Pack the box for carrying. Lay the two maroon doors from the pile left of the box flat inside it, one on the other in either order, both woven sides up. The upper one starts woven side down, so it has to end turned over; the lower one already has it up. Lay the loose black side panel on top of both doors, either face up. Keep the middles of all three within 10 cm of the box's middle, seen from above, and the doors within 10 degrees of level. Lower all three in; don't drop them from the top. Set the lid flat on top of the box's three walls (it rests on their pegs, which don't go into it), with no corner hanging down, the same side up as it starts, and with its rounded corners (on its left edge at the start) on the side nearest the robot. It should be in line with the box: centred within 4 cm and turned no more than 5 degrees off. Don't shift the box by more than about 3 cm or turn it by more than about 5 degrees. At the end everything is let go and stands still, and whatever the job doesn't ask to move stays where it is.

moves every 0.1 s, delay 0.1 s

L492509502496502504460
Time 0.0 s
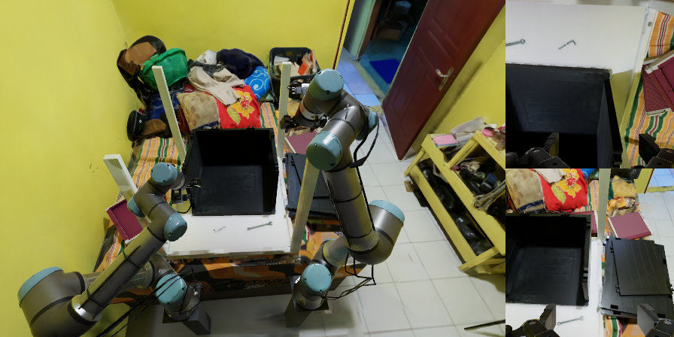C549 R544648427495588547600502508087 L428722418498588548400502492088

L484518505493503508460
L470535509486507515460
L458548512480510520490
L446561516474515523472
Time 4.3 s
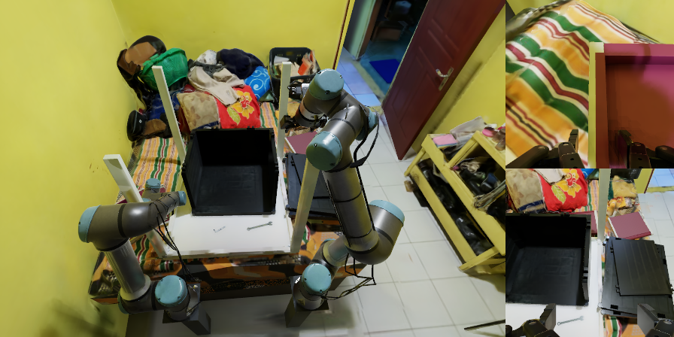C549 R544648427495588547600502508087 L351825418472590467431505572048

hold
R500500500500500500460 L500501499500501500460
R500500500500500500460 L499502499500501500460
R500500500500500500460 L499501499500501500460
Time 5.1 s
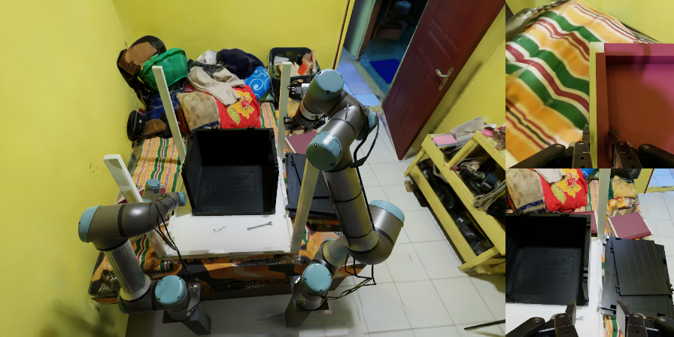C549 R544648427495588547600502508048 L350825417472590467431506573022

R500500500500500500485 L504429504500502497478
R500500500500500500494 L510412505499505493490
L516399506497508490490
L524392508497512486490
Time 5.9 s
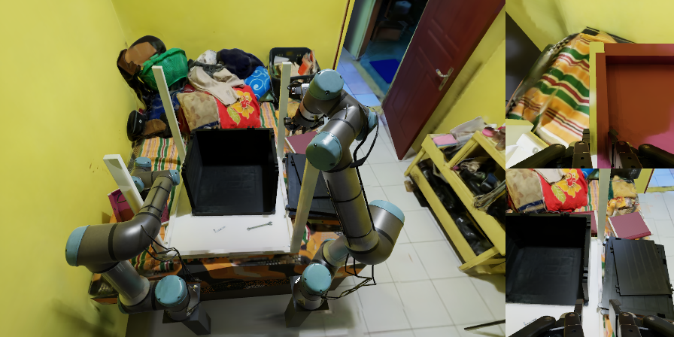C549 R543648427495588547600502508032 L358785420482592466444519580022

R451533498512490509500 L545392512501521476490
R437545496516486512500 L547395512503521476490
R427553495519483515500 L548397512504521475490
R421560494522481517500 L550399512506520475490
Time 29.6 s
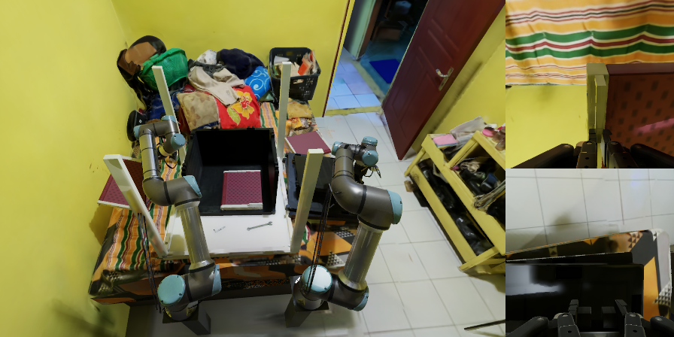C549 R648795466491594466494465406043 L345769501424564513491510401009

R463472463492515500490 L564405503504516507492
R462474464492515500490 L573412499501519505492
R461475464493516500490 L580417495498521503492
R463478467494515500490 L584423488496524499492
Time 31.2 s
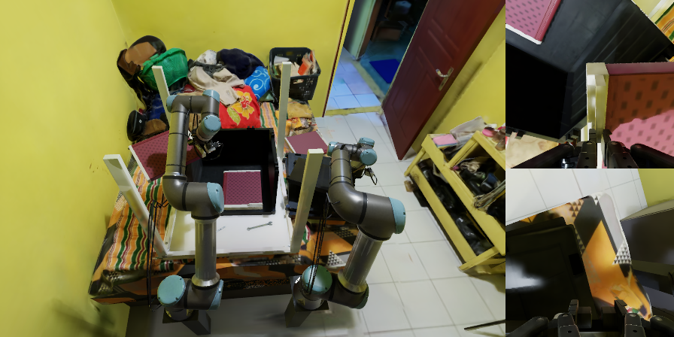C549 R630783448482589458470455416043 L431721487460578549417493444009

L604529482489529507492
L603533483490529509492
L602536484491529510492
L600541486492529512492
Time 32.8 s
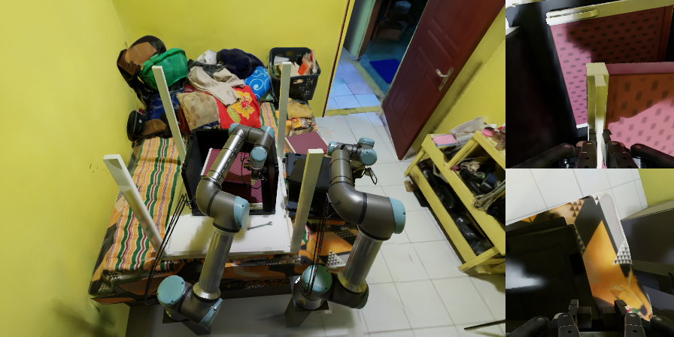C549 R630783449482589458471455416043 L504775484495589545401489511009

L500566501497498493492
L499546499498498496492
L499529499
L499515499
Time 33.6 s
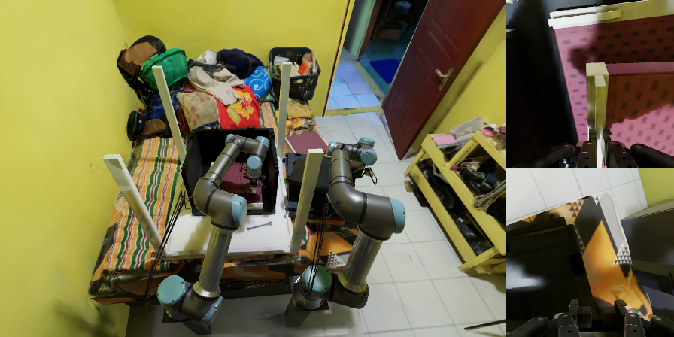C549 R630783449482589458471455416043 L504794485501591542400497509009

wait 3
L500507499501501501492
L500513498
L500524497502502502492
L500531496503502502492
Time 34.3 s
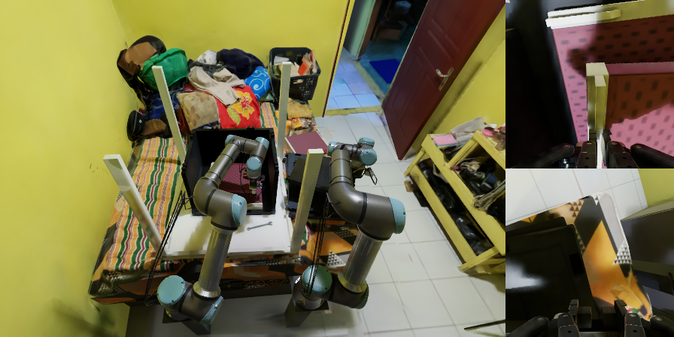C549 R630783449482589458471455416043 L504795485501591542400497509009

L501534496503502502492
L501533496503502501492
L501528496
L501524497
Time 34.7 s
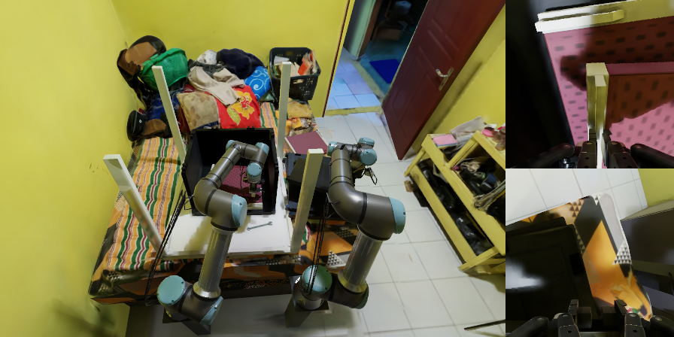C549 R630783448482589458471455416043 L503803484500590544401496510009

L501516497
L501510498
L501506499
L501503499
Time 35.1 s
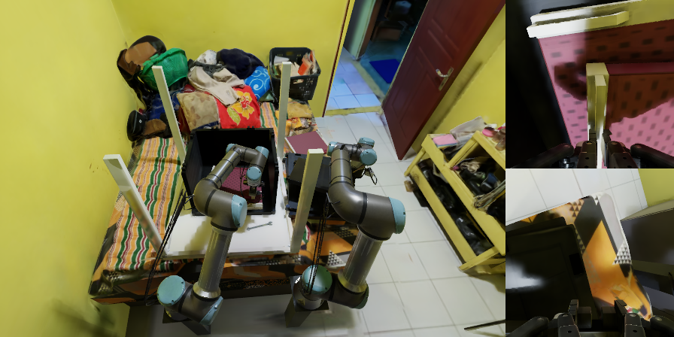C549 R630783448482589458471455416043 L503808483501589545401495511009

L501502499
L501501499
hold
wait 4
L500499500499500500540
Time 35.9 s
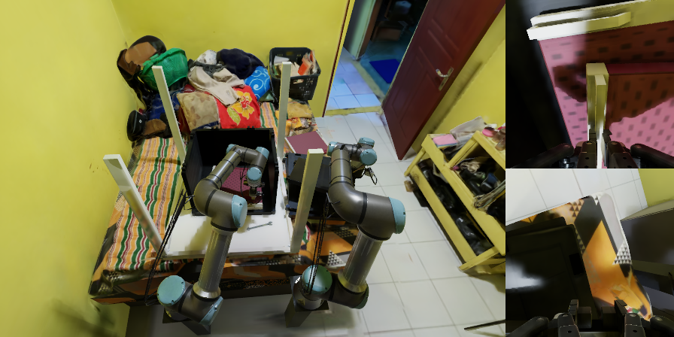C549 R630783448482589458471455416043 L504808483501589545401495511009

L500499500499500500540
L500499501500500500540
L500499501500500500540
L500486501500500500537
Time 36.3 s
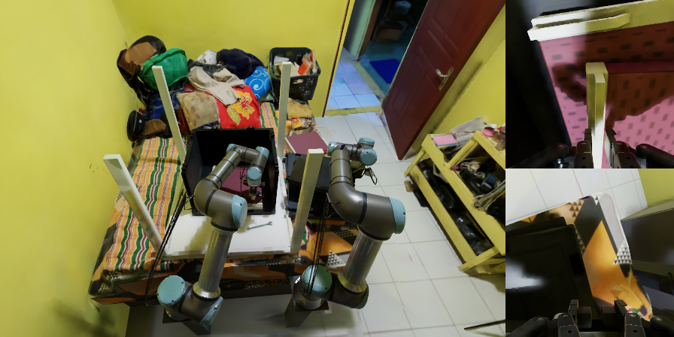C549 R630783449482589458471455416043 L504808483501589545401495511026

L500473502500501500522
L502454490502510502507
L504437480504519504506
L509432462508530507500
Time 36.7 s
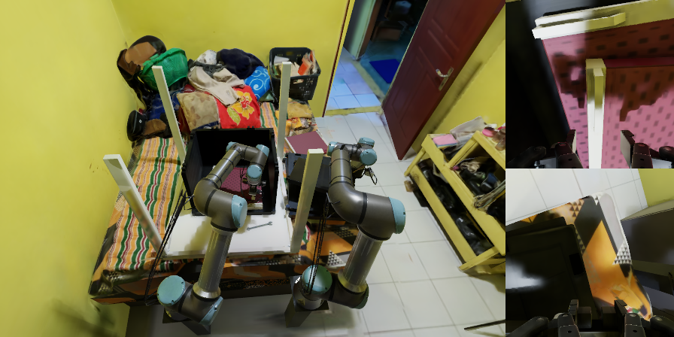C549 R630783449482589458471455416043 L504803483501589545401495514054

L515433447511539510500
L524439435515545513500
L531445428519548514500
L538452426522549516500
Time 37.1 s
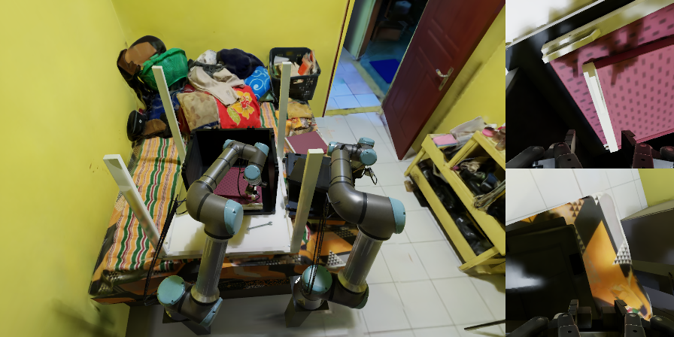C549 R630783449482589458471455416043 L508787472509586550410485541055

L543457426525549516500
L550463430527549517500
L554466435529548517500
L561470445531547518500
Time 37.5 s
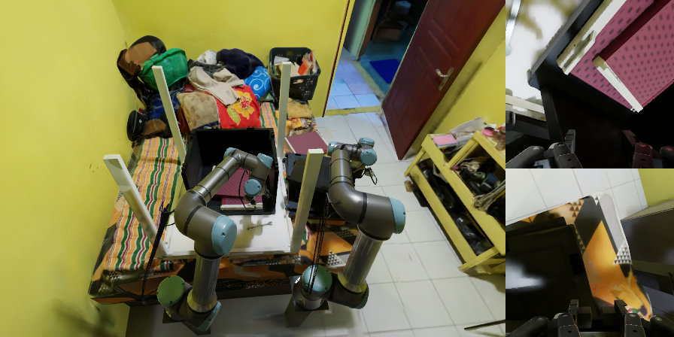C549 R630783449482589458471455416043 L518776455521577560437464568055

L566473454533547518500
L573477467534546518500
L578480478536545518500
L584485491537543518500
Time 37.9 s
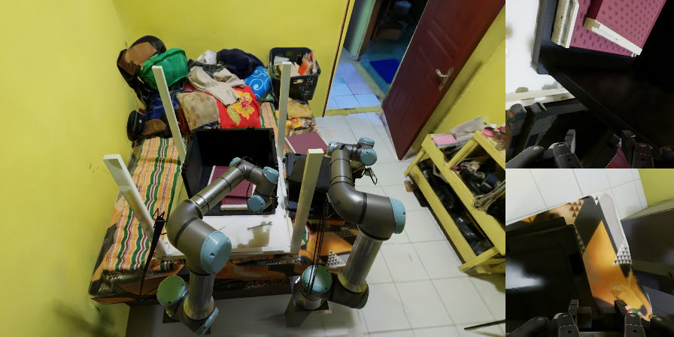C549 R630783449482589458471455416043 L534770444536564568473437573055

L588490502538541517500
L586500516533534515500
L582508527528527512500
L567513531519518508500
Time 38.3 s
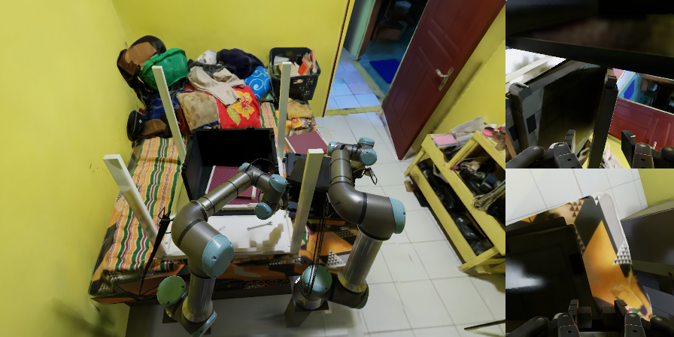C549 R630783449482589458471455416043 L555767445551550570507417555055

L552517531512511505500
L534514523507506502500
L520510515504503501500
L511505508
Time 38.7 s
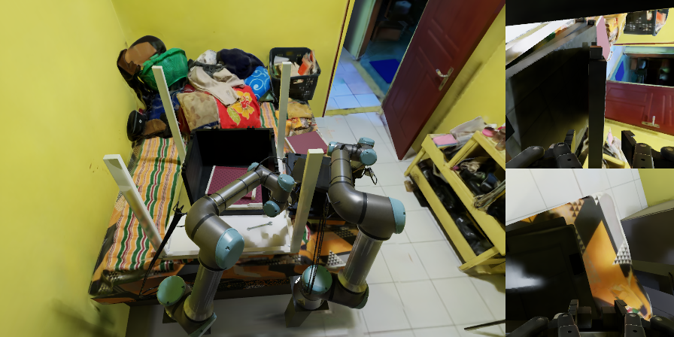C549 R630783449482589458471455416043 L568771452557544569517411543055

L505502504
L503501501
hold
hold
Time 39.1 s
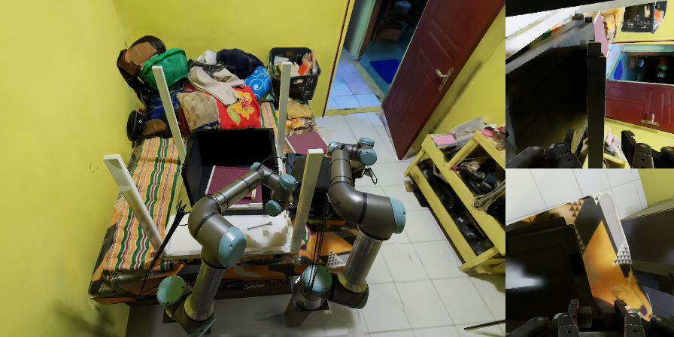C549 R630783449482589458471455416043 L570772454557544570518411541055

hold
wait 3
L503504506
L508507512499500500500
L515513521
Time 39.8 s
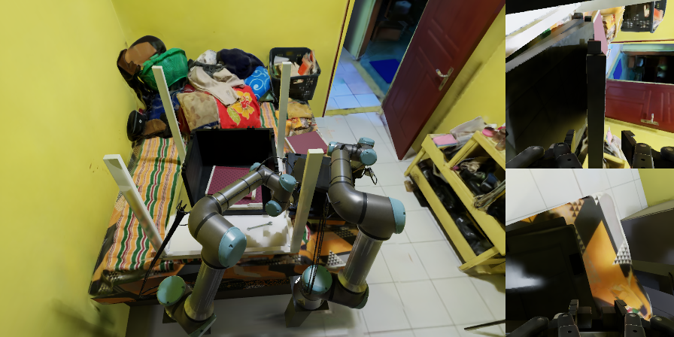C549 R630783449482589458471455416043 L570772454557543570518411541055

L521517529498500499500
L523519532
L524519533
L522517529
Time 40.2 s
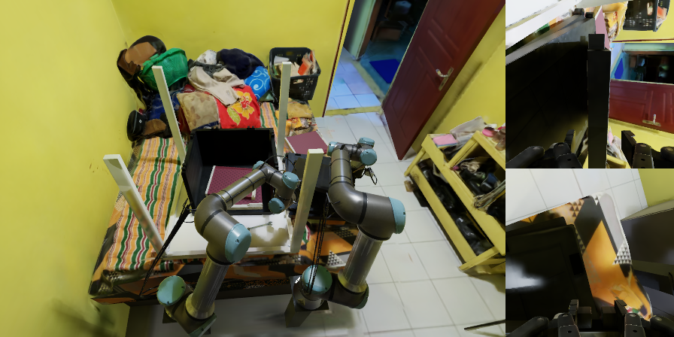C549 R630783449482589458471455416043 L575775459558544569518411542055

L519515525
L513511518
L508507512
L504504507
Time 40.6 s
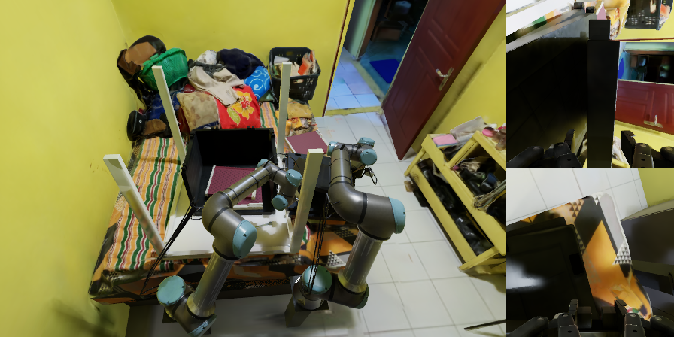C549 R630783449482589458471455416043 L579779465558544569517411542055

L501502504
L500501502
hold
hold
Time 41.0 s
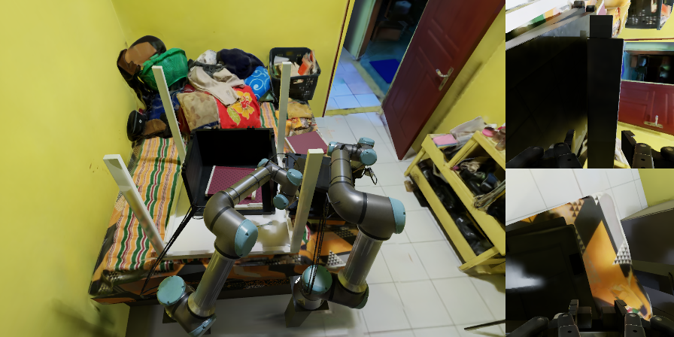C549 R630783449482589458471455416043 L580780467558544569517411542055

hold
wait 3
L500498499
hold
hold
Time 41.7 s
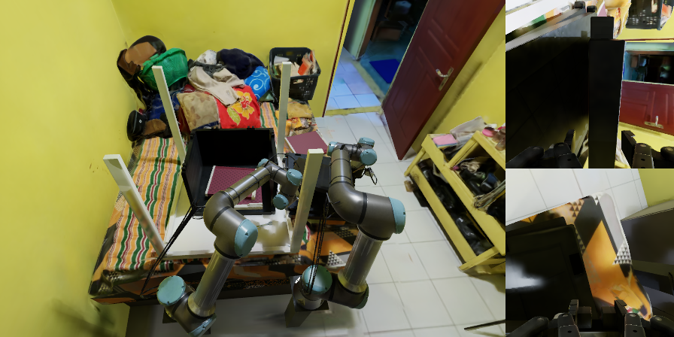C549 R630783449482589458471455416043 L580780467558544569517411543055

hold
hold
L501500501500500500460
L501501501500500500460
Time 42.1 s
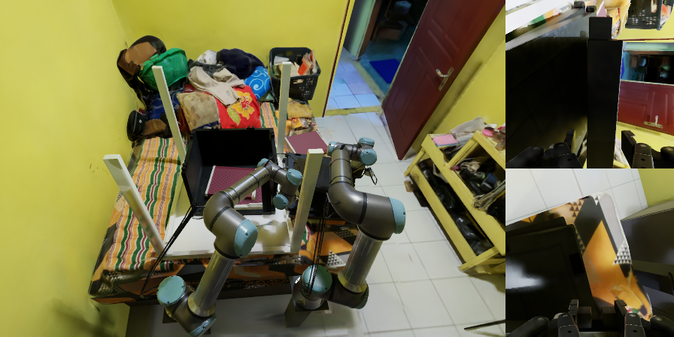C549 R630783449482589458471455416043 L580780467558544569517411542055

L501501501500500500460
L501501501
L501502501500500500460
L501502501500500500472
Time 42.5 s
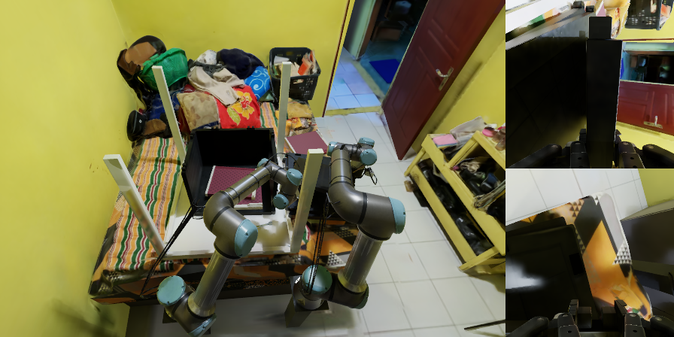C549 R630783448482589458471455416043 L580780467558544569517411542027

L501501500500500500475
L500501500500500500475
L500500500500500500475
hold
R501500499500500500540
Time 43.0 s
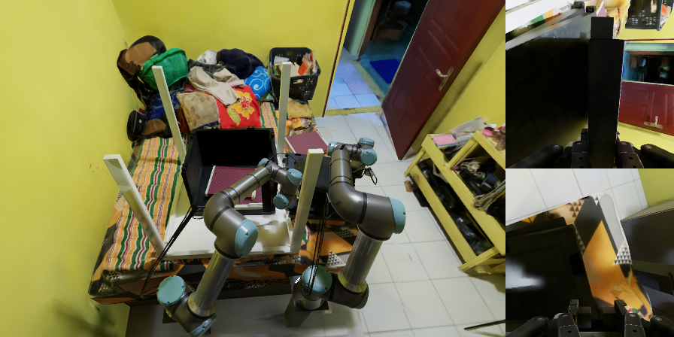C549 R630783448482589458471455416043 L580780467558544569517411542026

R501500499500500500540
R502500499500500500540
R501500499500500500540
R514499496500501500537 L500487500
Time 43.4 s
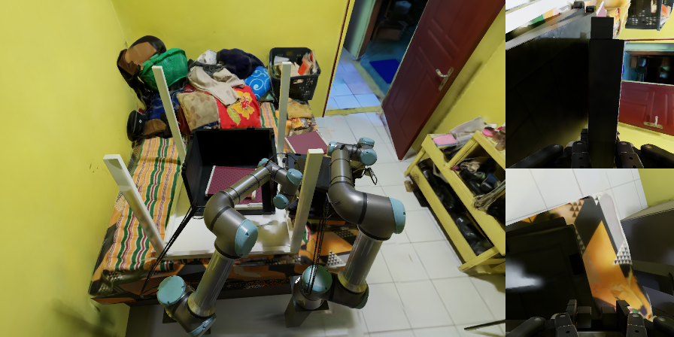C549 R630783448482589458471455416054 L580780467558544569517411542026

R526497492500501500522 L500474499
R547500490500509500508 L498453497504501502490
R564504490500517501500 L497434495508502505490
R565516497500530502500 L491421492514505509490
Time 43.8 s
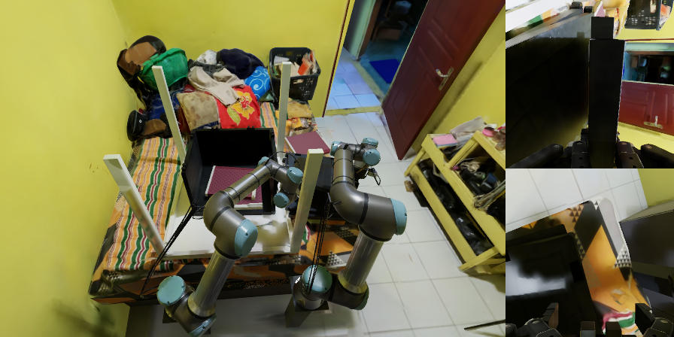C549 R635782447481589459469455416084 L580776467557544569518411542026

R561525505499542504500 L486414489519507513490
R549534514498550506500 L474413486523507514490
R540540521497555508500 L464414484525507513490
R531544526494557511500 L447421482523504507490
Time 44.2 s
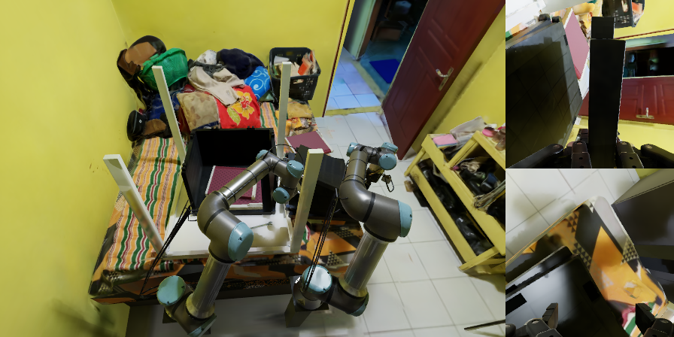C549 R649787448467588467446453430084 L577756465557540572528408528026

R526547529493558513500 L433427483521501501490
R521549531491558516500 L419436483517498493490
R517550533489557519500 L410444483514496487490
R513550534488555523500 L403456483511494482490
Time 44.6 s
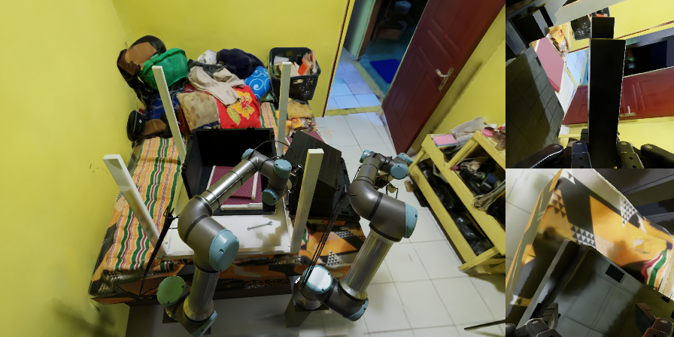C549 R655797455446582484425444465084 L563738460557528577531406512026

R511551535488554526500 L398465484508493479490
R507548533488549527500 L394476485506491477490
R505545532489544528500 L392485487504490476490
R503537526490535524500 L391495487503489475490
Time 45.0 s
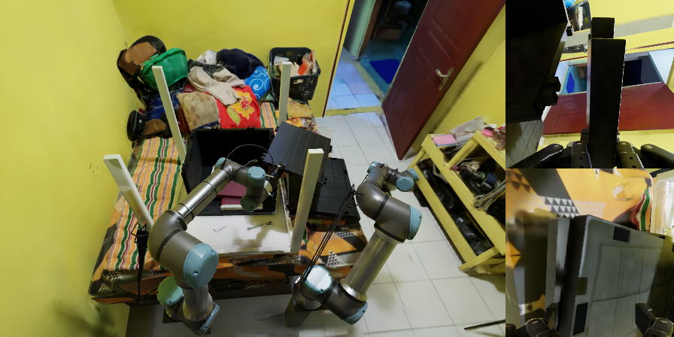C549 R658809464428569505431428504084 L539729457556513582515401506026

R501531520492528521500 L390504487502489475490
R501522513495519515500 L391513487502488476490
R501514507497512509500 L392521486501488476490
R501509503498506505500 L395529486501488478490
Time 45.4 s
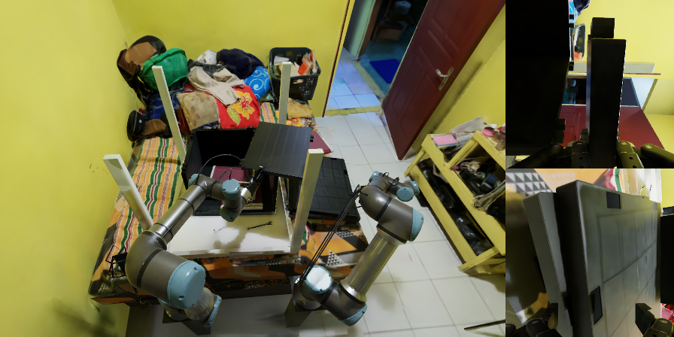C549 R658816469420556520449418525084 L513730454549500587494400504026

R501506501499503503500 L397536486501488478490
R501504500 L400544486500488481490
R501503499 L403550486500487484490
R501502499 L409559487500488492490
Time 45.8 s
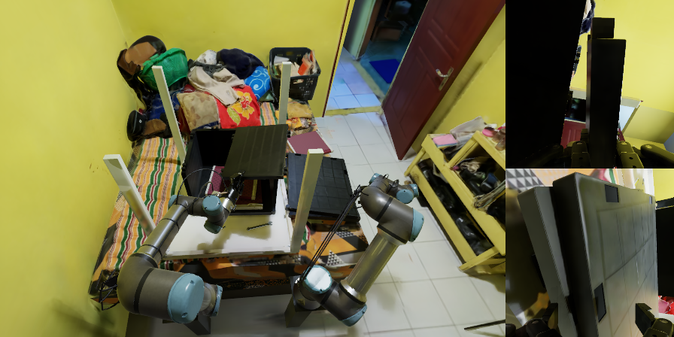C549 R658818470419554522452417528084 L488738450539492591475403502026

L415565488500489500490
L424572491499491509490
L432577493498493516490
L441581499497495520490
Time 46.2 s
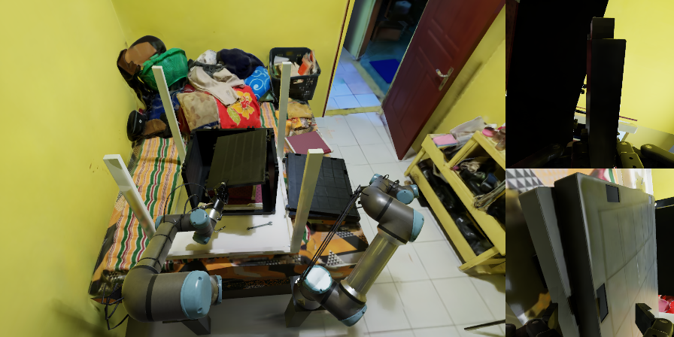C549 R658818470418553523453416528084 L467753448531491595473404500026

L449585503496498522490
L460585505495499519490
L469584505495501516490
L479572503497501510490
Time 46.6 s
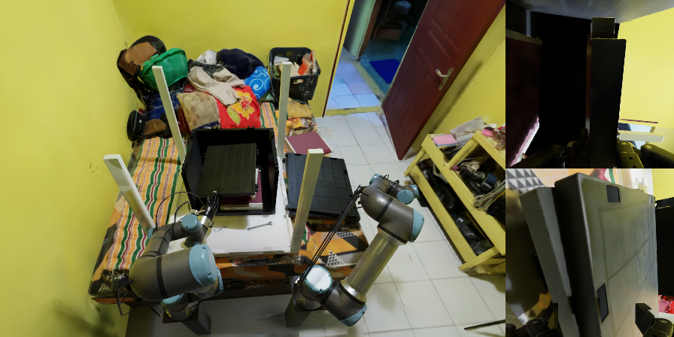C549 R658818469418553522453416528084 L454773448529500596490401503026

L487561500498501506490
L493542499499500503490
L497526498
L499514498
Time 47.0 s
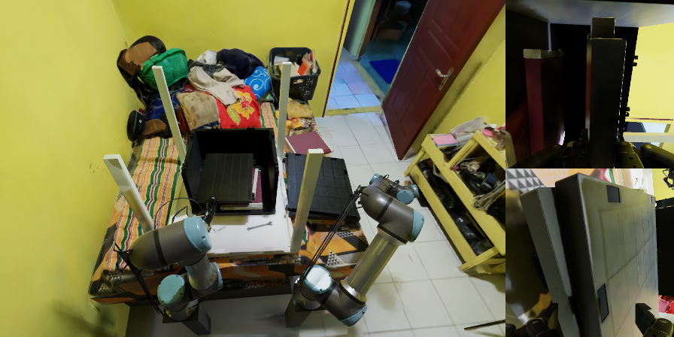C549 R658818469419553522453416528084 L450789449529504595496400505026

L499506499
L499503499
hold
hold
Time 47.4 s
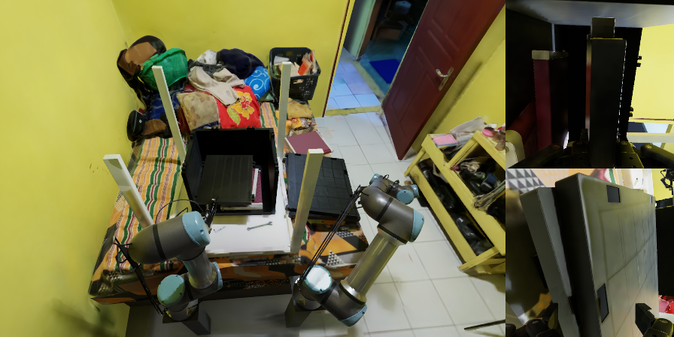C549 R658818469419553522453416528084 L450791448529504596497400505026

hold
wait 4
R499506500 L500506499
R499512499 L500513498499499501490
R498519498 L499523497499498501490
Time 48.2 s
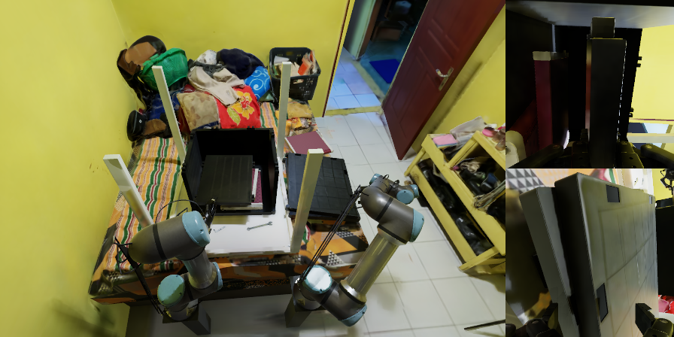C549 R658818470419554523453416528084 L450792448529504596497400505026

R497526497 L499531496498497501490
R497527496500500499500 L499532496498497501490
R497526497 L500531496
R498523497 L500526497
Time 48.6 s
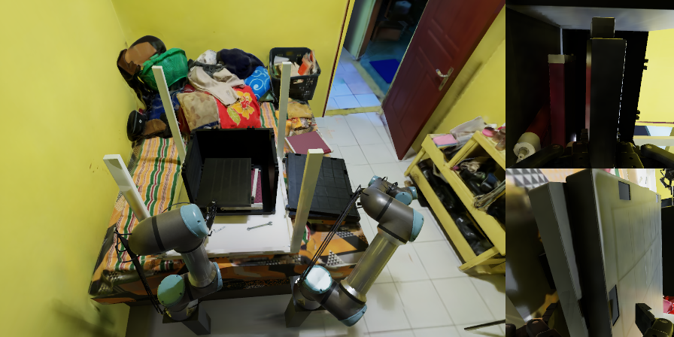C549 R658823469419554523452416528084 L449798447527506596498400506026

R498520497 L501522498
R498514498 L501515498
R499510499 L501510499
R499507499 L501506499
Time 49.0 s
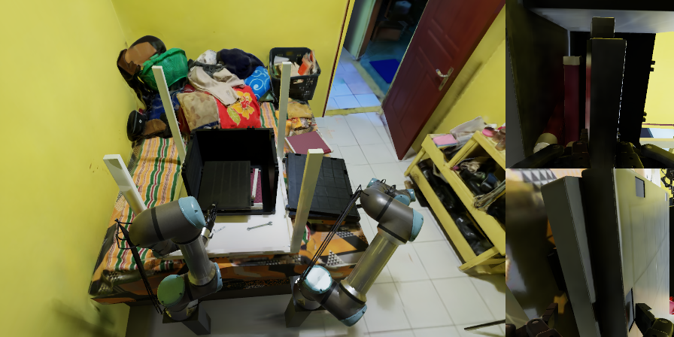C549 R658827469419554523452417527084 L449803447526506596498400507026

R499505499 L501503499
R499504499 L501502500
R499503499
R499503499
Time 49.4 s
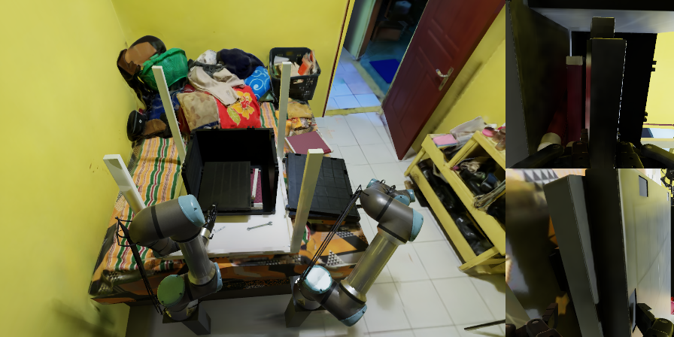C549 R658828468419554523452417527084 L449804447526506596498400507026

R499502500
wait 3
R500502500
R500503500
R500503500
R500503500
R500503500
R500502499
R500502499
R500502499
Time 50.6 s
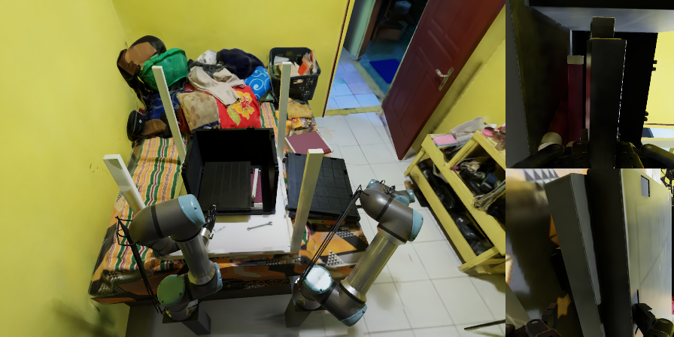C549 R657829468419554523452417528085 L449804447526506596498400507026

R500502499
R500502499
R501501499 L500499499500500500539
R501500499 L499499498500500500539
R507500498 L499500498500500500539
R512500496 L500500498500500500539
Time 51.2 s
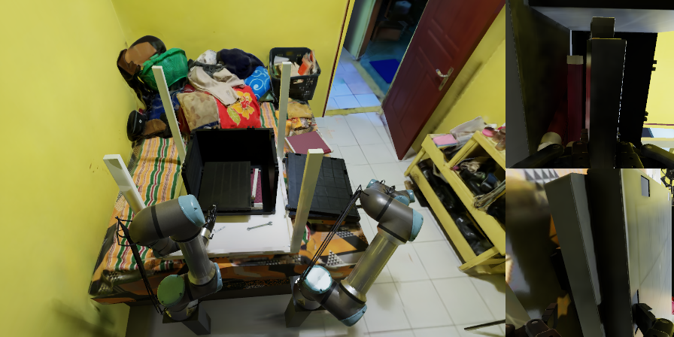C549 R657829468419554523452417527085 L449804447526506596498400507028

R517501494 L496499487500500500534
R522501492 L493499476500500500518
R525502491 L500491461499503497500
R527502490 L507483450497505495500
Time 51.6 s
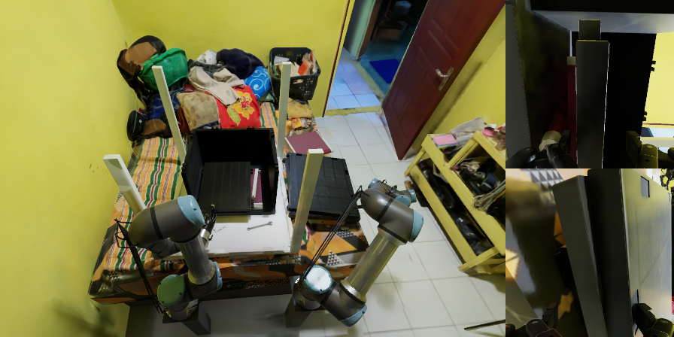C549 R660829468419554523452417527084 L449804444526506596498400507064

R529502490 L530466456496511489500
R531502489 L550452464496515484500
R531502489 L565439484500518482500
R531502489 L574431501504520481500
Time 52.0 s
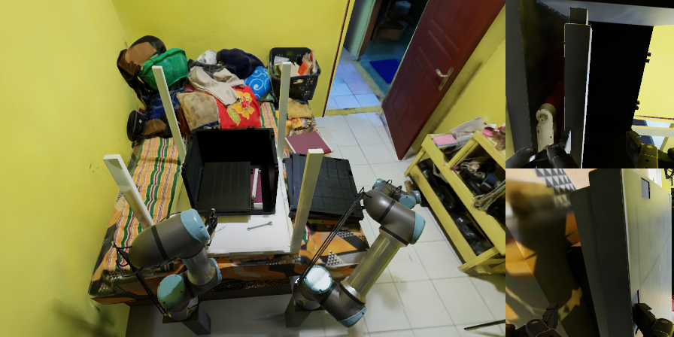C549 R666829466419554523452417527084 L454797434534506594491401510064

R524495492500501502500 L576424519511520482500
R517487494501501504500 L577421531516520482500
R508485497505503513500 L573419541520521482500
R502484500509505521500 L570418547522523482500
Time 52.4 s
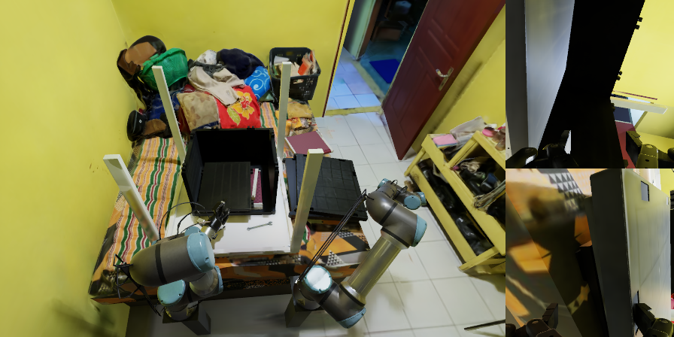C549 R671829465419554522453416528084 L469782436547496588479402507064

R497485502511507528500 L562418552523529484500
R496487502513508532500 L554418554523534486500
R495489502513508532500 L540424550520537493500
R496490502513508531500 L527431545518539499500
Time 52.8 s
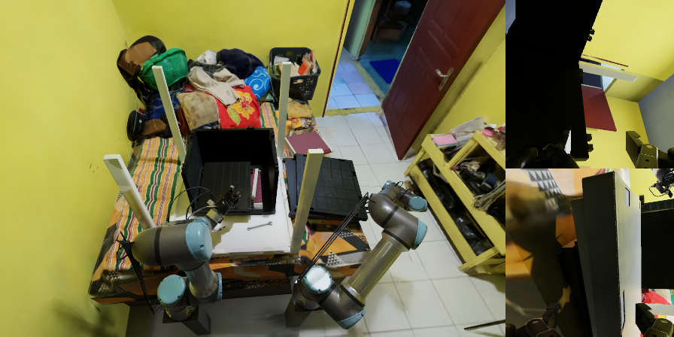C549 R670825465410532529473406522084 L486759450564470571464407493064

R497492502511508527500 L515446536514533505500
R497492502510507524500 L506459529511527508500
R493494505507506518500 L502475519507518507500
R488495507505504513500 L500486512504511505500
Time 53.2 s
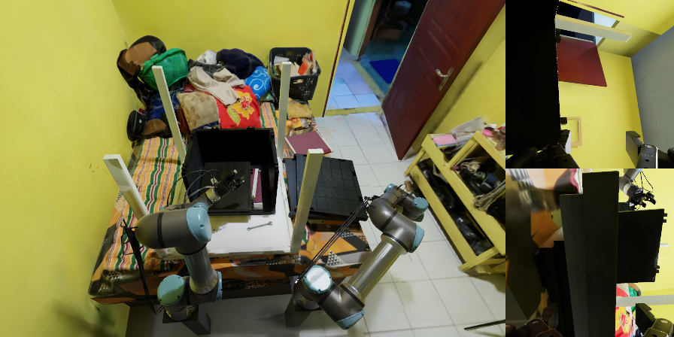C549 R668824465407507536498401514084 L491744460581463545462408491064

R490496506503503508500 L500494507502506503500
R491497505502502504500 L500498504500503502500
R494497504 L500499502
R497498503
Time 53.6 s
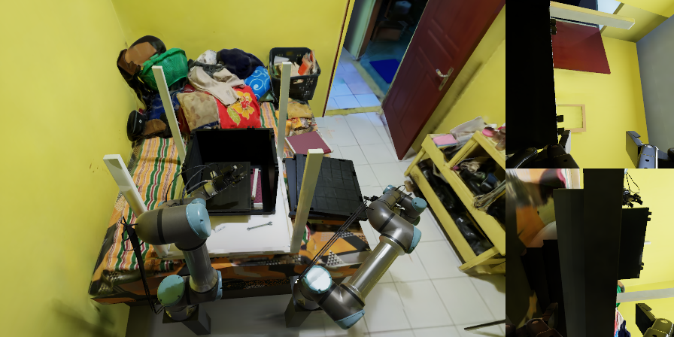C549 R666823466408498539507401511084 L491741462585465538465407491064

R498498502
R499498501
R500498501
R500498501
